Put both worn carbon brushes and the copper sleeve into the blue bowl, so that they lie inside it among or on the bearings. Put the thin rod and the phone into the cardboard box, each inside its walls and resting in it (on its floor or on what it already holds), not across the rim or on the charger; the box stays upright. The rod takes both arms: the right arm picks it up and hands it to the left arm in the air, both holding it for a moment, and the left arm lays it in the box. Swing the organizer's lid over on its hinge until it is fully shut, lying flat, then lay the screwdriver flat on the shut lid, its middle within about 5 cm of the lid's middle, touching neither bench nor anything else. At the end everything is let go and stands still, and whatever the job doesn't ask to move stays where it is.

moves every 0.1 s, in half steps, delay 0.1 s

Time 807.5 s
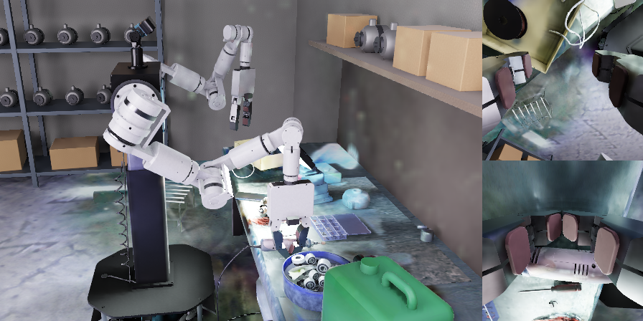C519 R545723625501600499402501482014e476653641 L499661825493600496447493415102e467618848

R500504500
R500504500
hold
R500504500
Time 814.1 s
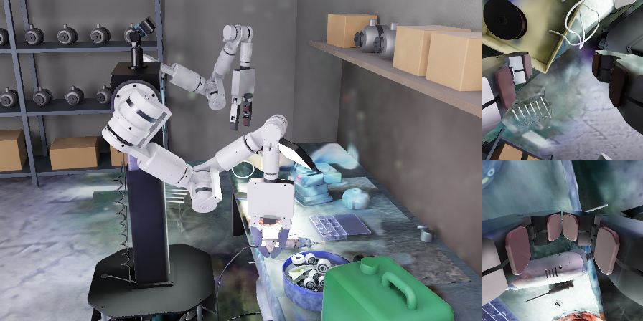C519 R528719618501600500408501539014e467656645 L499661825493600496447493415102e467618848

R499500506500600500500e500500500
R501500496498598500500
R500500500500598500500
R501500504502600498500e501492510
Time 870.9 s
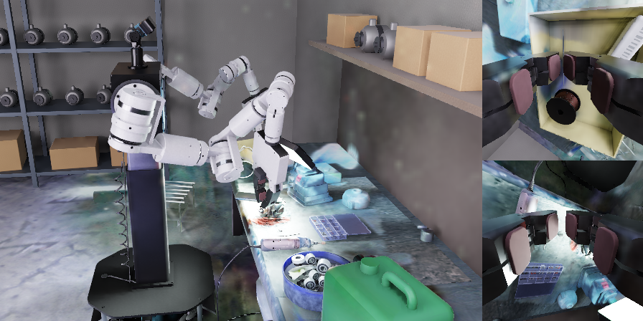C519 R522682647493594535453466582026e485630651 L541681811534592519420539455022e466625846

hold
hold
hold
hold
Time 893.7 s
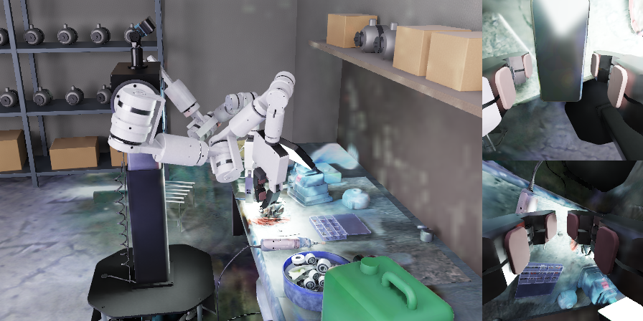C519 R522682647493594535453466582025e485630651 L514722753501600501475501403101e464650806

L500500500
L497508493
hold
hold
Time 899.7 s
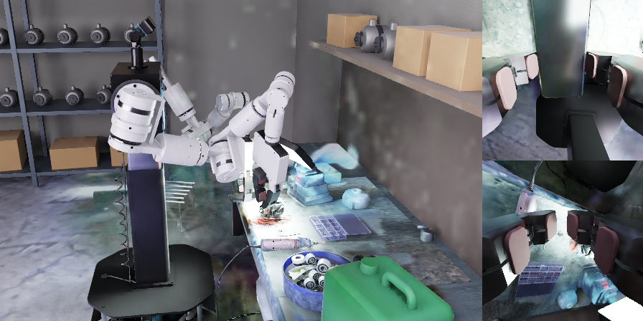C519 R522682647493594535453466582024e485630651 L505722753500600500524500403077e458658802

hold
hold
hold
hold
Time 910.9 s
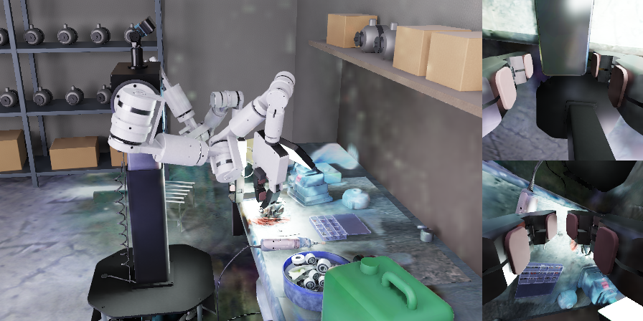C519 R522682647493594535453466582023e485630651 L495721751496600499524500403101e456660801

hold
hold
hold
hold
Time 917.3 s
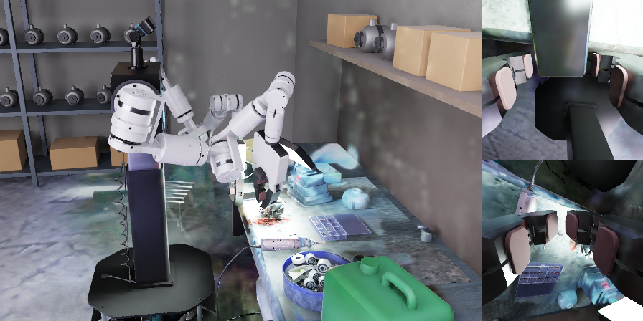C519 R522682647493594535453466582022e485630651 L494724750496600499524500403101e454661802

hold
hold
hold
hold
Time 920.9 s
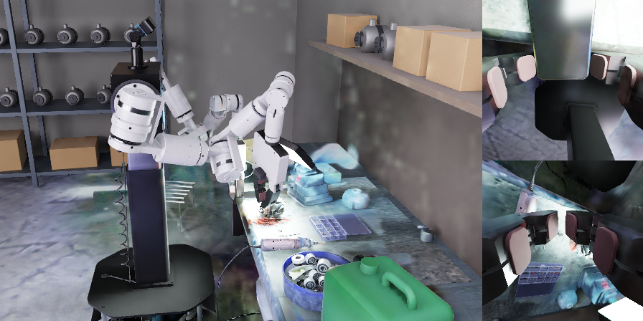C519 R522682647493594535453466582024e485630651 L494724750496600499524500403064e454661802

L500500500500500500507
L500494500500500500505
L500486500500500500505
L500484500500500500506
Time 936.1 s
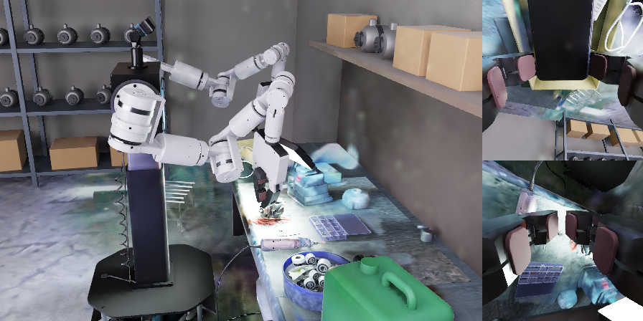C519 R522682647493594535453466582024e485630651 L529670824485595527411499454064e481606821

L500500500500500500506
L500500500500500500506
L500500500500500500507
L500500500500500500507
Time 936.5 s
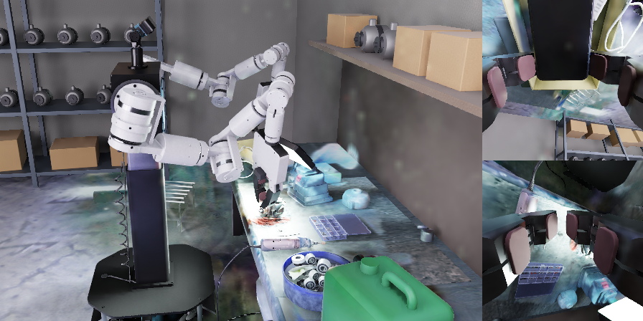C519 R522682647493594535453466582023e485630651 L529670824485595527411499454064e481606821

L500500500500500500506
L500500500500500500505
L500500500500500500505
L500500500500500500505
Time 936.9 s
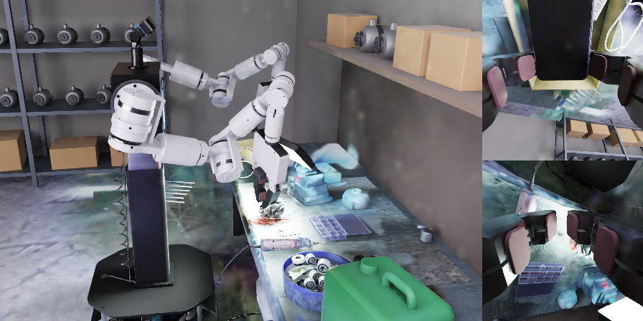C519 R522682647493594535453466582023e485630651 L529670824485595527411499454064e481606821

L500500500500500500505
L500500500500500500506
L500500500500500500507
L500500500500500500507
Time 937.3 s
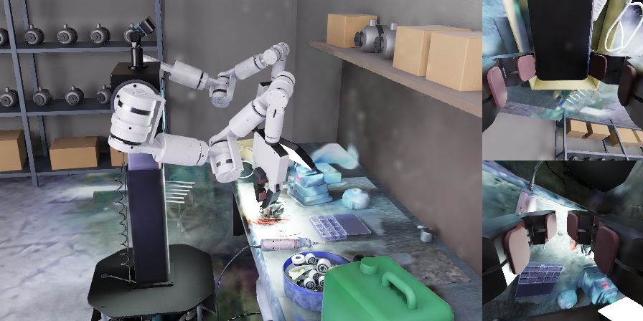C519 R522682647493594535453466582025e485630651 L529670824485595527411499454064e481606821

L500500500500500500506
L500500500500500500505
L500500500500500500505
L500500500500500500506
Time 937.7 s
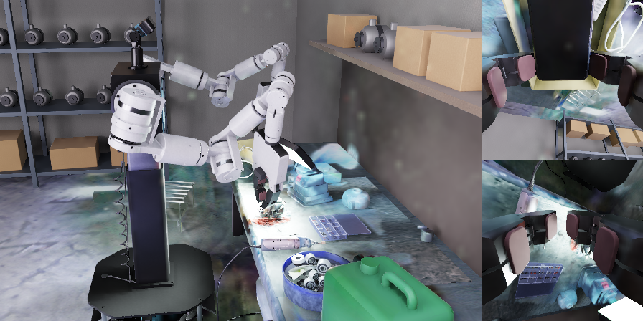C519 R522682647493594535453466582025e485630651 L529670824485595527411499454064e481606821

L500500500500500500506
L500500500500500500505
L500500500500500500505
L500500500500500500506
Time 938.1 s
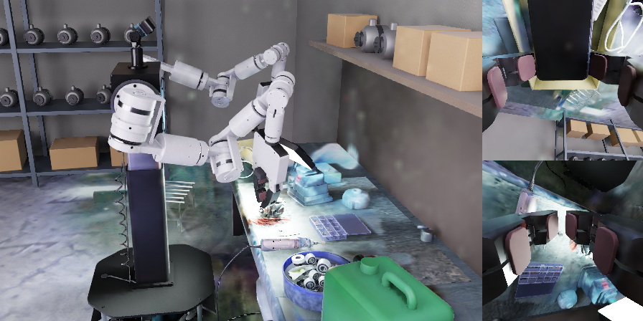C519 R522682647493594535453466582025e485630651 L529670824485595527411499454064e481606821

L500500500500500500507
L500500500500500500507
L500500500500500500507
L500500500500500500507
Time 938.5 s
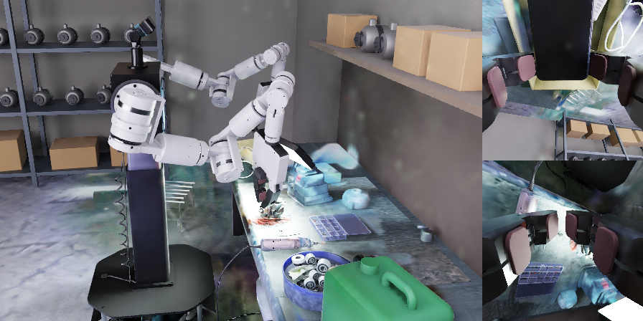C519 R522682647493594535453466582023e485630651 L529670824485595527411499454064e481606821

L500500500500500500506
L500500500500500500505
L500500500500500500506
L500500500500500500506
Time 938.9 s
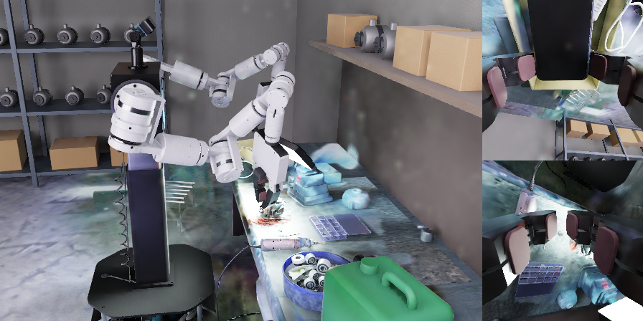C519 R522682647493594535453466582023e485630651 L529670824485595527411499454064e481606821

L500500500500500500506
L500500500500500500506
L500500500500500500505
L500500500500500500505
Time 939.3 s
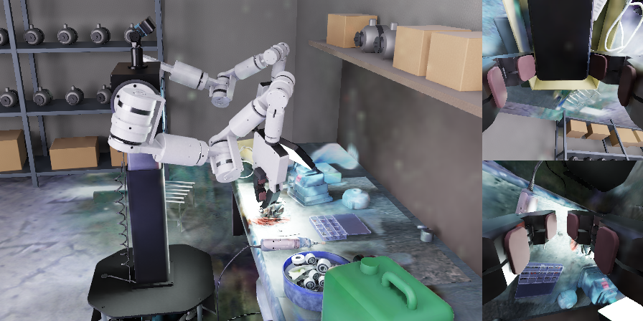C519 R522682647493594535453466582024e485630651 L529670824485595527411499454064e481606821

L500500500500500500506
L500500500500500500507
L500500500500500500507
L500500500500500500506
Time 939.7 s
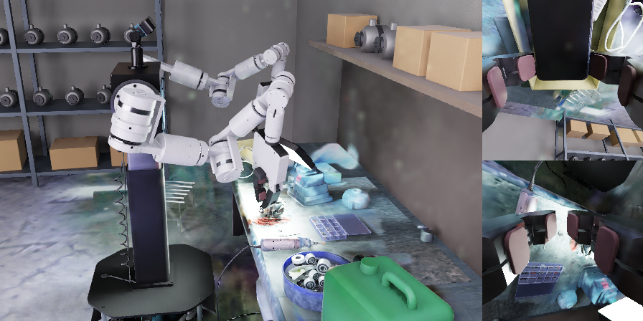C519 R522682647493594535453466582025e485630651 L529670824485595527411499454064e481606821

L500500500500500500506
L500500500500500500506
L500500500500500500505
L500500500500500500506
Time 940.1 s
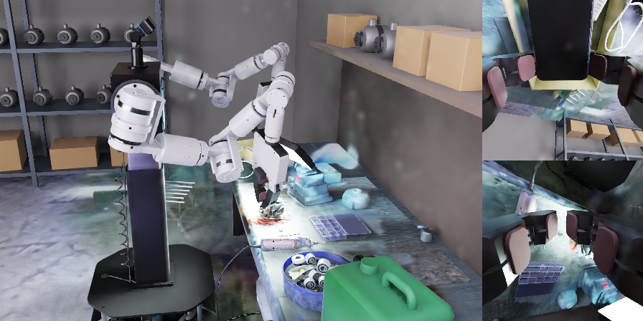C519 R522682647493594535453466582026e485630651 L529670824485595527411499454064e481606821

L500500500500500500507
L500500500500500500506
L500500500500500500505
hold
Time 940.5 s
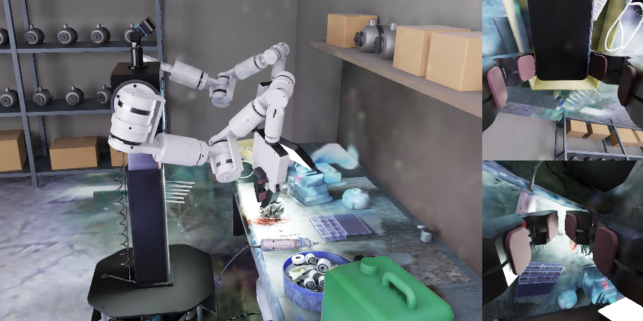C519 R522682647493594535453466582023e485630651 L529670824485595527411499454064e481606821

L500500500500500500505
L500500500500500500505
L500500500500500500505
L500500500500500500506
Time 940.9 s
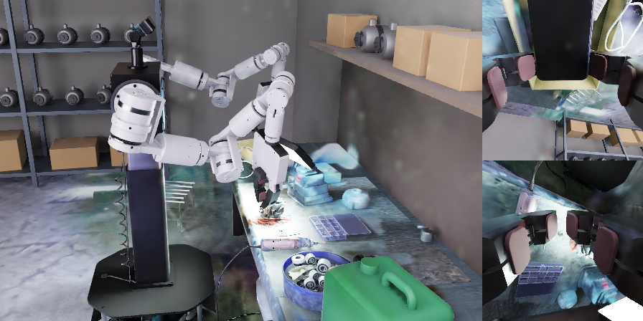C519 R522682647493594535453466582022e485630651 L529670824485595527411499454064e481606821

L500500500500500500507
L500500500500500500506
L500500500500500500505
L500500500500500500506
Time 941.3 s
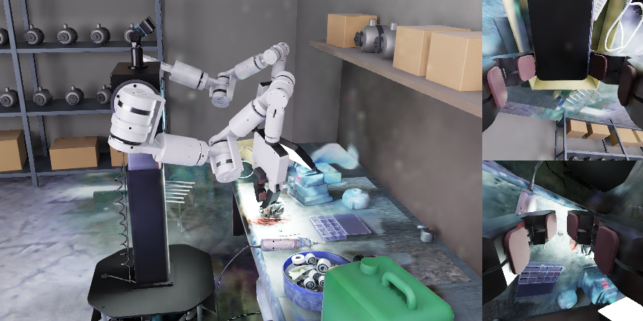C519 R522682647493594535453466582024e485630651 L529670824485595527411499454064e481606821

L500500500500500500507
L500500500500500500506
L500500500500500500506
L500500500500500500506
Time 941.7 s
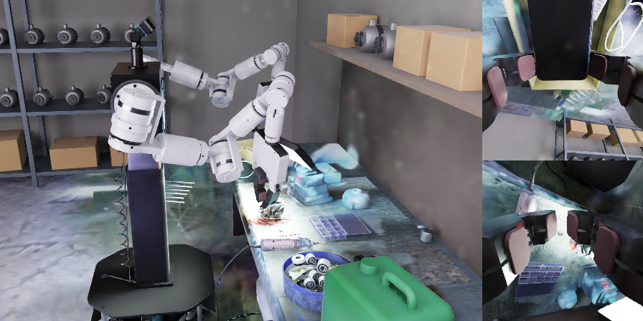C519 R522682647493594535453466582025e485630651 L529670824485595527411499454064e481606821

L500500500500500500506
L500500500500500500506
L500500500500500500506
L500500500500500500505
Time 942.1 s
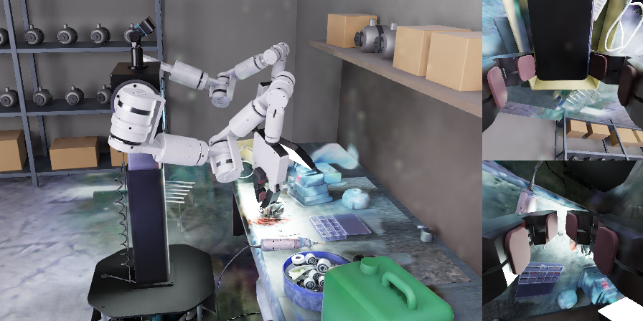C519 R522682647493594535453466582025e485630651 L529670824485595527411499454064e481606821

L502500500500500500505
L500500500500500500506
L500500500500500500506
L500500500500500500506
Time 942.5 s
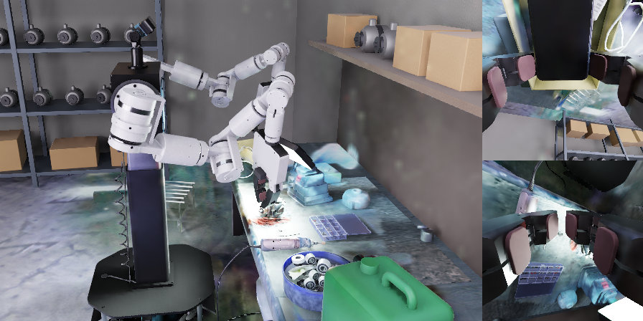C519 R522682647493594535453466582023e485630651 L529670824485595527411499454064e481606821

L500500500500500500507
L500500500500500500507
L500500500500500500506
L500500500500500500505
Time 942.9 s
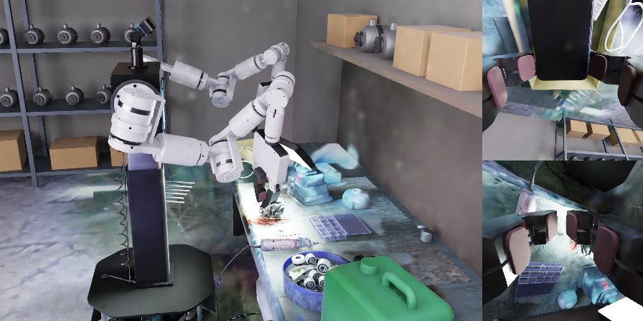C519 R522682647493594535453466582022e485630651 L529670824485595527411499454064e481606821

L500500500500500500505
L500500500500500500506
L500500500500500500506
L500500500500500500506
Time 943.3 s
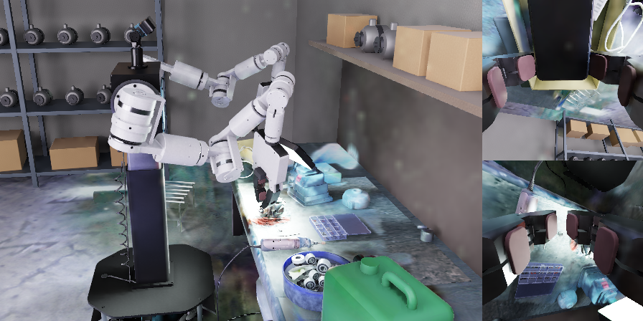C519 R522682647493594535453466582023e485630651 L529670824485595527411499454064e481606821

L500500500500500500507
L500500500500500500507
L500500500500500500505
L500500500500500500505
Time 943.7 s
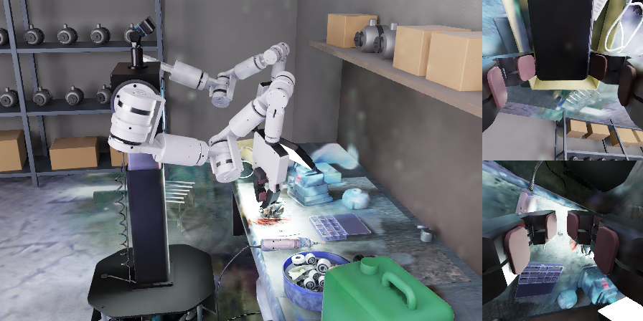C519 R522682647493594535453466582025e485630651 L529670824485595527411499454064e481606821

L500500500500500500506
L500500500500500500506
L500500500500500500506
L500500500500500500505
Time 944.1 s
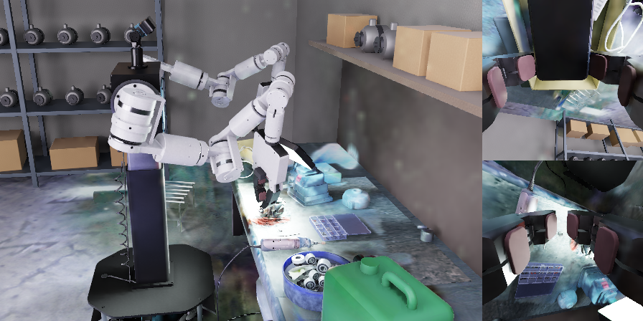C519 R522682647493594535453466582025e485630651 L529670824485595527411499454064e481606821

L500500500500500500505
L500500500500500500506
L500500500500500500506
L500500500500500500505
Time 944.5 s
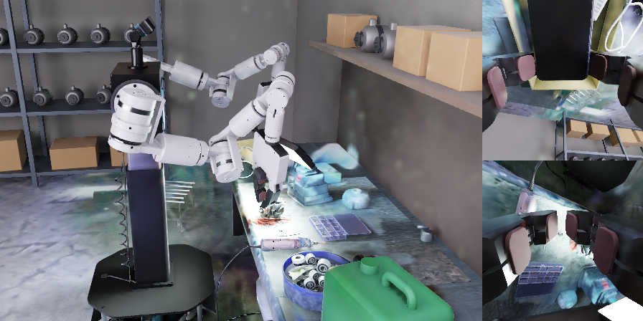C519 R522682647493594535453466582026e485630651 L529670824485595527411499454064e481606821

L500500500500500500505
L500500500500500500505
L500500500500500500505
L500500500500500500506
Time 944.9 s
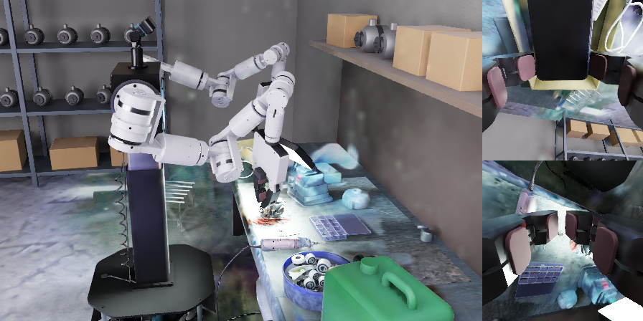C519 R522682647494594535453466582024e485630651 L529670824485595527411499454064e481606821

L500500500500500500506
L500500500500500500506
L500500500500500500506
L500500500500500500505
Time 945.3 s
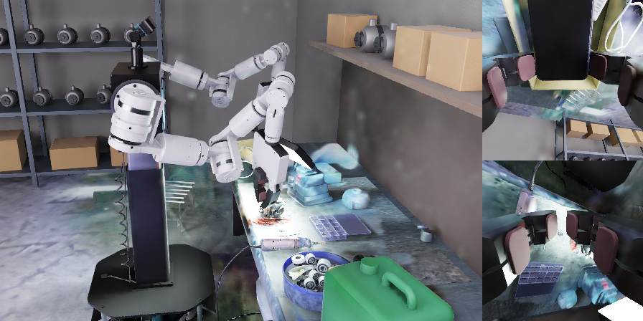C519 R522682647494594535453466582023e485630651 L529670824485595527411499454064e481606821

L500500500500500500506
L500500500500500500507
L500500500500500500506
L500500500500500500505
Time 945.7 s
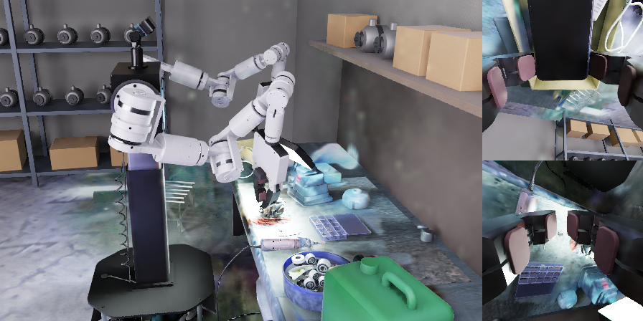C519 R522682647494594535453466582024e485630651 L529670824485595527411499454064e481606821

L500500500500500500505
L500500500500500500506
L500500500500500500506
L500500500500500500506
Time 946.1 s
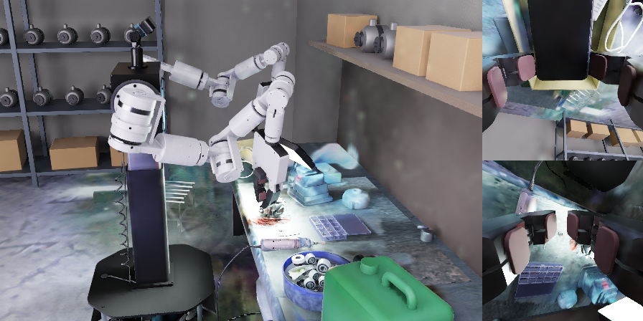C519 R522682647494594535453466582025e485630651 L529670824485595527411499454064e481606821

L500500500500500500506
L500500500500500500506
L500500500500500500507
L500500500500500500507
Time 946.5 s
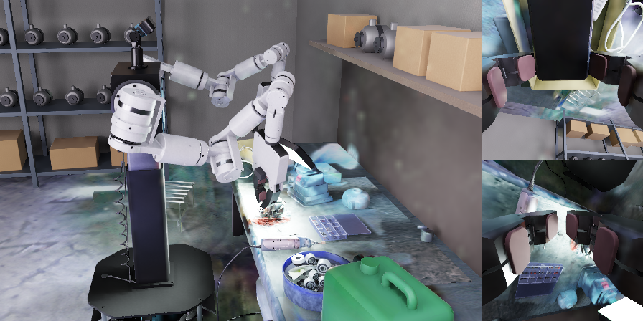C519 R522682647494594535453466582025e485630651 L529670824485595527411499454064e481606821

L500500500500500500506
L500500500500500500505
L500500500500500500505
L500500500500500500506
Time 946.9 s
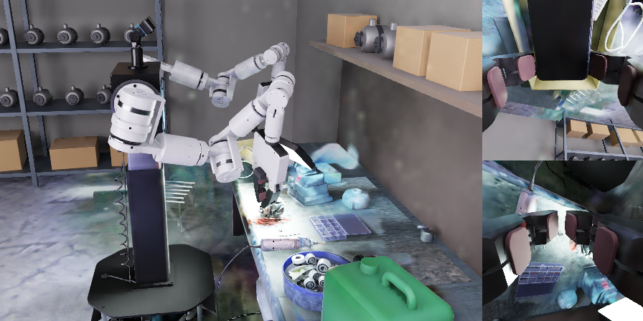C519 R522682647494594535453466582024e485630651 L529670824485595527411499454064e481606821

L500500500500500500506
L500500500500500500506
L500500500500500500506
L504542499504500503506e499522496
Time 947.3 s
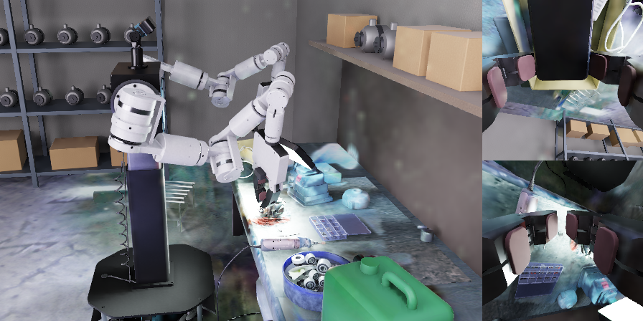C519 R522682647494594535453466582023e485630651 L529670824485595527411499454064e480608821

L507620497508500503506e491562491
L500636498507500505506e487574492
L494574499503502505506e493540495
L496516499500500502506
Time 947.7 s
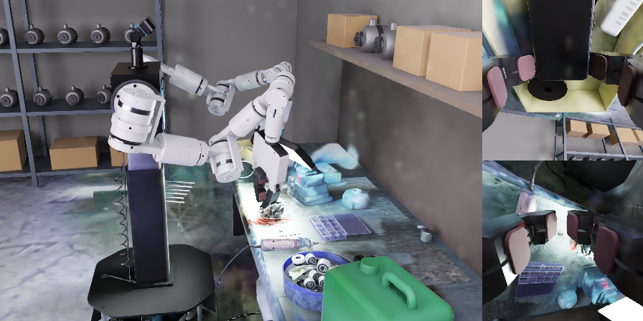C519 R522682647494594535453466582023e485630651 L530691824483594531411499454063e479616820

L500500500500500500506
L500500500500500500506
L500500500500500500505
hold
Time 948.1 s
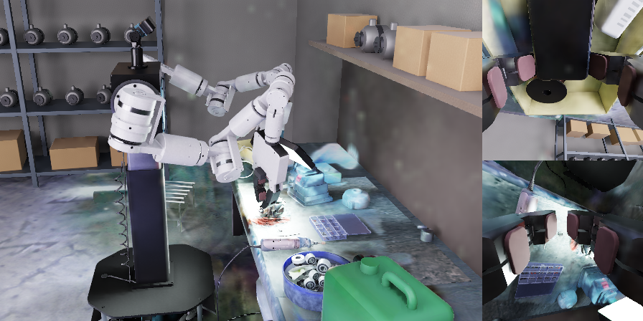C519 R522682647494594535453466582025e485630651 L530691824483594531411499454064e479616820

L500500500500500500506
L500500500500500500507
L500500500500500500506
L500500500500500500505
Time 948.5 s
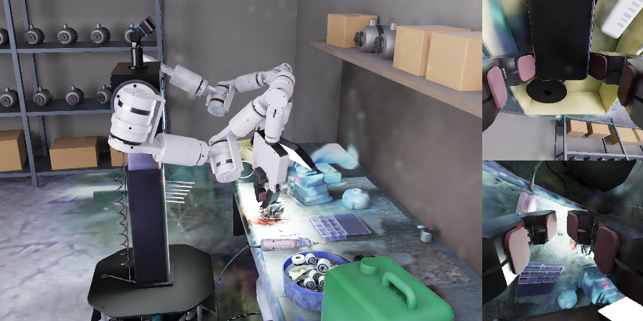C519 R522682647494594535453466582026e485630651 L530691824483594531411499454064e479616820

L500500500500500500505
L500500500500500500506
L500500500500500500506
L500500500500500500506
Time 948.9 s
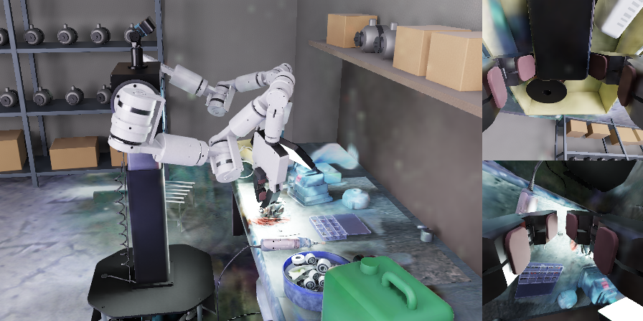C519 R522682647494594535453466582025e485630651 L530691824483594531411499454064e479616820

L500500500500500500506
L500500500500500500506
L500500500500500500506
L500500500500500500506
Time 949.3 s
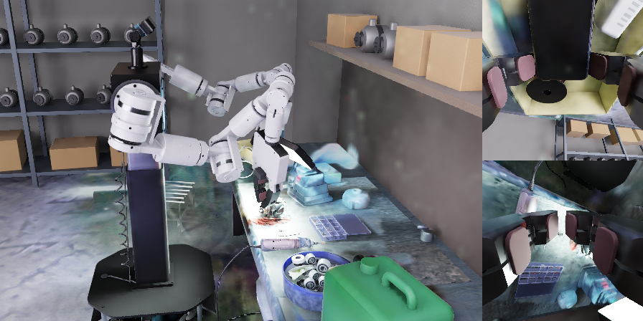C519 R522682647494594535453466582025e485630651 L530691824483594531411499454064e479616820

L500500500500500500506
L500500500500500500506
L500500500500500500505
L500500500500500500505
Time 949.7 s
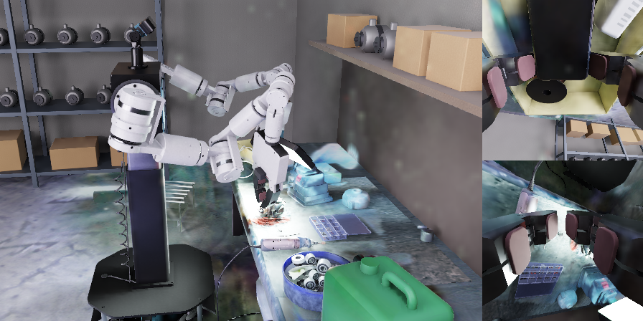C519 R522682647494594535453466582023e485630651 L530691824483594531411499454064e479616820

L500500500500500500506
L500500500500500500507
L500500500500500500506
L500500500500500500505
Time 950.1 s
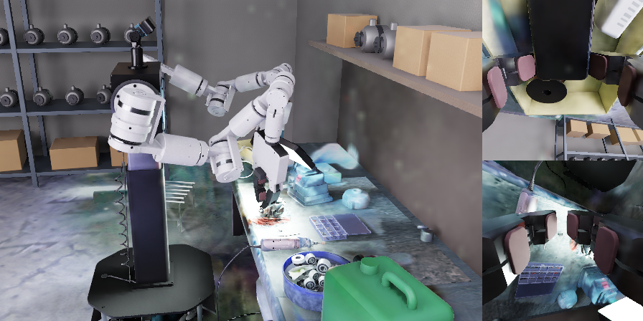C519 R522682647494594535453466582023e485630651 L530691824483594531411499454064e479616820

L500500500500500500506
L500500500500500500507
L500500500500500500507
L500500500500500500506
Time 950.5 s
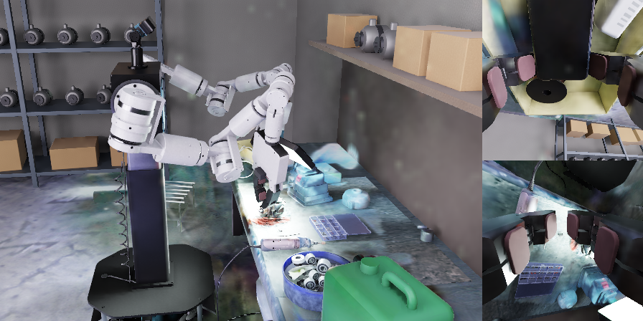C519 R522682647494594535453466582025e485630651 L530691824483594531411499454064e479616820

L500500500500500500505
L500500500500500500505
L500500500500500500506
L500500500500500500507
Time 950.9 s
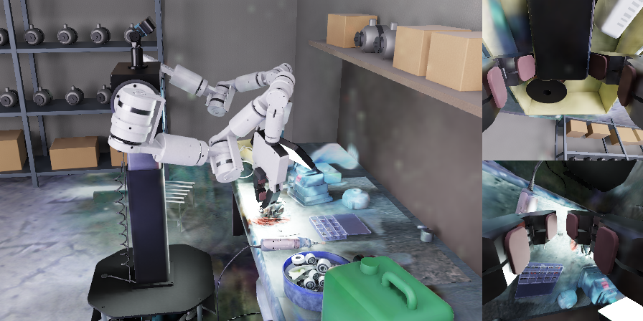C519 R522682647494594535453466582025e485630651 L530691824483594531411499454064e479616820

L500500500500500500507
L500500500500500500506
L500500500500500500505
L500500500500500500505
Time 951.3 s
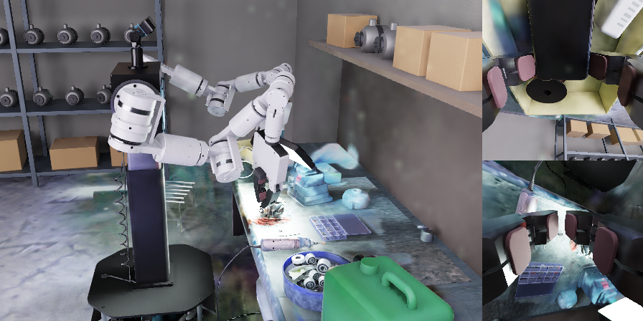C519 R522682647494594535453466582025e485630651 L530691824483594531411499454064e479616820

L500500500500500500505
L500500500500500500506
L500500500500500500507
L500500500500500500506
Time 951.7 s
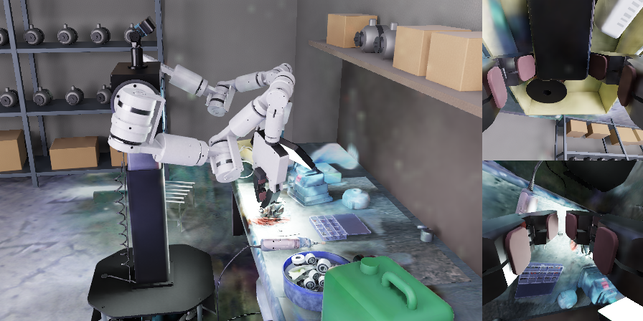C519 R522682647494594535453466582023e485630651 L530691824483594531411499454064e479616820

L500500500500500500505
L500500500500500500505
L500500500500500500505
L500500500500500500505
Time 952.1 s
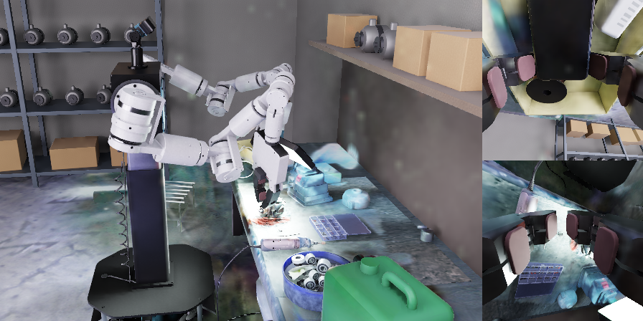C519 R522682647494594535453466582023e485630651 L530691824483594531411499454064e479616820

L500500500500500500506
L500500500500500500507
L500500500500500500506
L500500500500500500505
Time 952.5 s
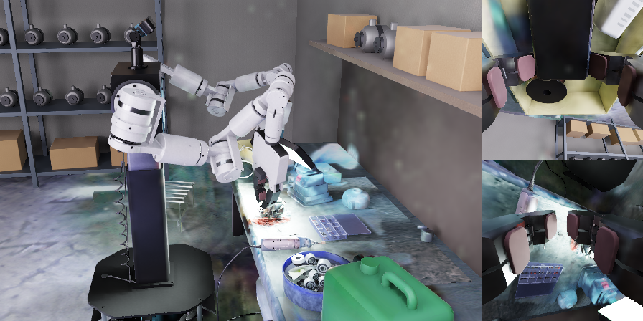C519 R522682647494594535453466582025e485630651 L530691824483594531411499454064e479616820

L500500500500500500505
L500500500500500500506
L500500500500500500507
L500500500500500500506
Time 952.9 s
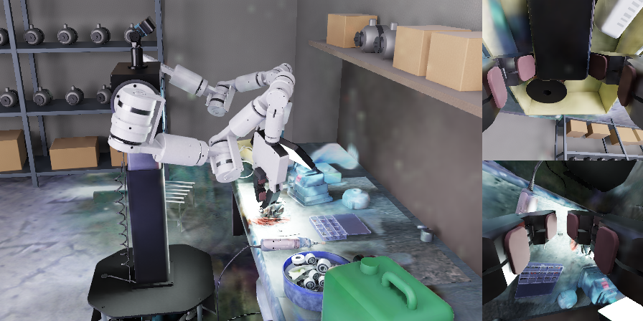C519 R522682647494594535453466582025e485630651 L530691824483594531411499454064e479616820

L500500500500500500505
L500500500500500500506
L500500500500500500507
L500500500500500500506
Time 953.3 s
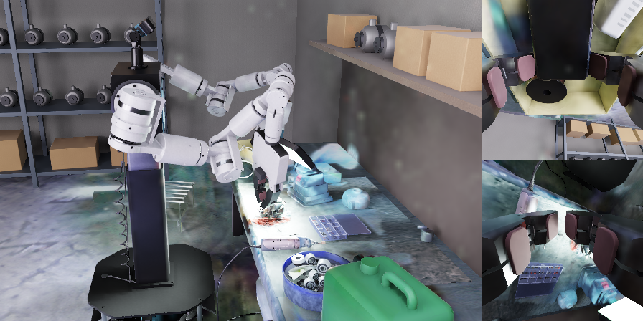C519 R522682647494594535453466582025e485630651 L530691824483594531411499454064e479616820

L500500500500500500505
L500500500500500500506
L500500500500500500507
L500500500500500500506
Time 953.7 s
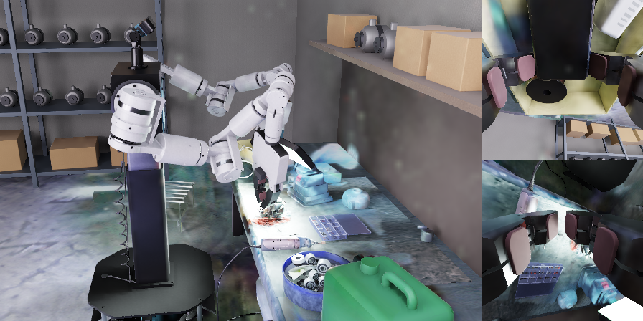C519 R522682647494594535453466582023e485630651 L530691824483594531411499454064e479616820

L500500500500500500505
L500500500500500500506
L500500500500500500506
L500500500500500500506
